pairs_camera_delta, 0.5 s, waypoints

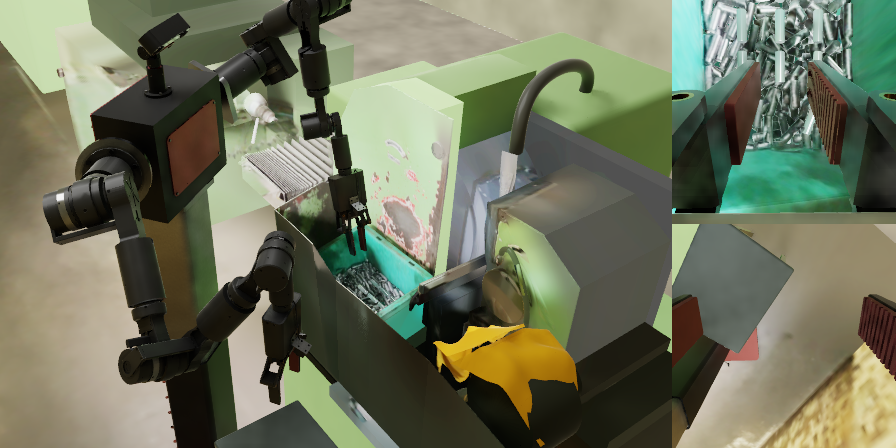R -104 334 1529, -1 82 57, -36 53 -77, 86. L 61 66 2080, 16 93 33, -83 31 -47, 29. Camera 1408, 0 -83 -56

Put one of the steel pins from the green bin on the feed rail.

R: position x=+0 y=+0 z=+0 | L: position x=+11 y=+79 z=+45 rotation rx=+0.6 ry=+0.2 rz=+0.0 grip=-1
